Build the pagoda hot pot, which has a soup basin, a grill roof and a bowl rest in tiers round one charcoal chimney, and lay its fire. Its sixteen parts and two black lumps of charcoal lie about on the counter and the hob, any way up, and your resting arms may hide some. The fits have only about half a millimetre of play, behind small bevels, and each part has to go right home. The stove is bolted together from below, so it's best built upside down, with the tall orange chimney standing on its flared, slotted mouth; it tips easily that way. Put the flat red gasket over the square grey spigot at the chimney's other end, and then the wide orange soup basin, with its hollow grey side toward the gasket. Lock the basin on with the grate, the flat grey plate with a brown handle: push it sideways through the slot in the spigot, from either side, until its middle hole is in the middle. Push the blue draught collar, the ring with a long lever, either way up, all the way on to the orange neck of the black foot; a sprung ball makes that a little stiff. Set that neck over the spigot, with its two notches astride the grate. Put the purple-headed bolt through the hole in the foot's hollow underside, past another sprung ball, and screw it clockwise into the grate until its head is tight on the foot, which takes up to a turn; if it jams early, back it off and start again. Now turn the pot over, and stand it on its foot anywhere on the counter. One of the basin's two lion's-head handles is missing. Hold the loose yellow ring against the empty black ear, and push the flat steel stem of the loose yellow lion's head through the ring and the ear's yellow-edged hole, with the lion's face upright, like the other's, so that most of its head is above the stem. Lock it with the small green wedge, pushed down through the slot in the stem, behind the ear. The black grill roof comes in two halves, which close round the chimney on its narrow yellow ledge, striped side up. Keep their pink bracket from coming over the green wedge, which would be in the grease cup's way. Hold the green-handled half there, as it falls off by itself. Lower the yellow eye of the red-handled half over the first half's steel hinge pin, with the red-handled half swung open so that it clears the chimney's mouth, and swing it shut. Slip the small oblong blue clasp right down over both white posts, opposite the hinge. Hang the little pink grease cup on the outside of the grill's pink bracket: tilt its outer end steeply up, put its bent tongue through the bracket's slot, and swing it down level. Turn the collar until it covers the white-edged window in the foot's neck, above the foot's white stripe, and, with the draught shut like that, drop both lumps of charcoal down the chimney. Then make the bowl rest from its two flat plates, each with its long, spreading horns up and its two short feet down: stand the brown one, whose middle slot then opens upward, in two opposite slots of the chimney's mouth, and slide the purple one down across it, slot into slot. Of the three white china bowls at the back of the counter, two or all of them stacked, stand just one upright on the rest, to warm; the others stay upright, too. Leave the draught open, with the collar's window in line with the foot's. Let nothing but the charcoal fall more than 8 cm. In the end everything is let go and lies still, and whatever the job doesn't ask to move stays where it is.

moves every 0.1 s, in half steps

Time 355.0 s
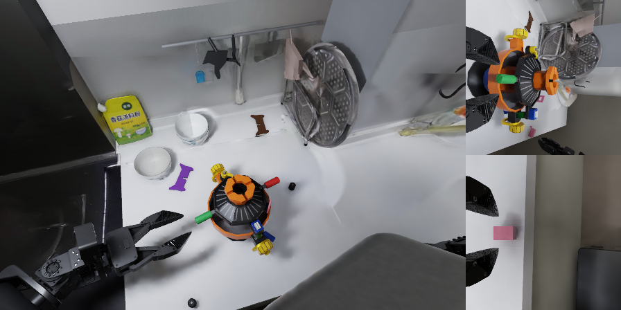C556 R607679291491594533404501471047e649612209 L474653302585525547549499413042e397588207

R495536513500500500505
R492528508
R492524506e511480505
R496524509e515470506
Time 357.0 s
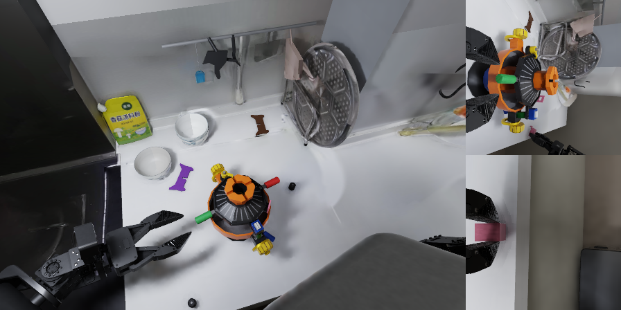C556 R605691295491594533404500472025e651610213 L474653302585525547549499413042e397588207

hold
hold
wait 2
R500476500
R500450500
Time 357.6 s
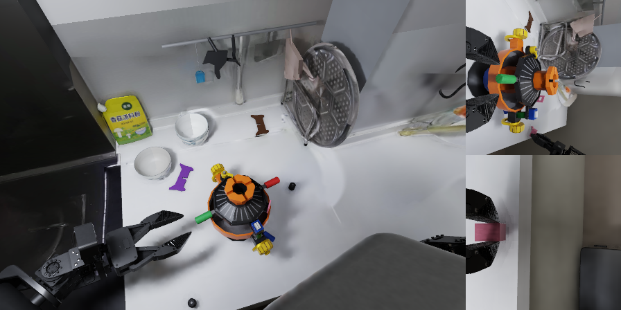C556 R604688295490594533404500472025e652609213 L474653302585525547549499413042e397588207

R503440503
R503440503
R503464503
R503490503
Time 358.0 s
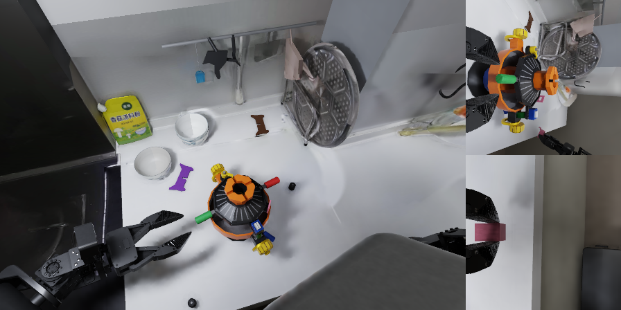C556 R605678295490594534404500472025e653605214 L474653302585525547549499413042e397588207

hold
hold
L499502506501500502500e501498506
L490504518508500510500e501494513
L479506538516498520500e501490521
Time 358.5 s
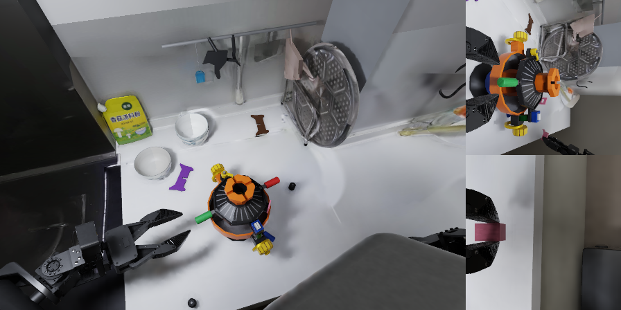C556 R605678295491594534404500472025e653605214 L473654305583528548549505413042e397587209

L468504556525496526500e501486531
L462494573533496533500e503482542
L462484583541498536500e505478548
L466468591549500538500e508476555
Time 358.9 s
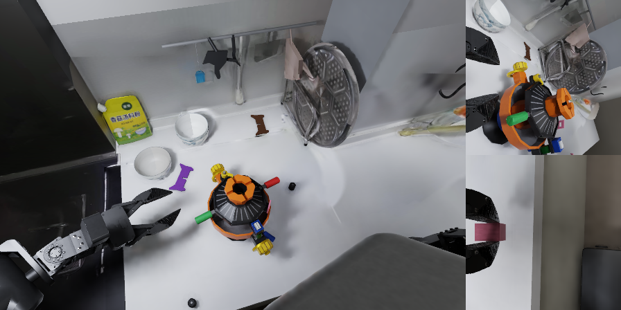C556 R605679295491594533404500472025e654605214 L465652320574533559546540420042e398583217

L476450593553504537500e512476560
L490436588558508534500e516476563
L505422583561512531500e519474566
L523418569558518526500e523476567
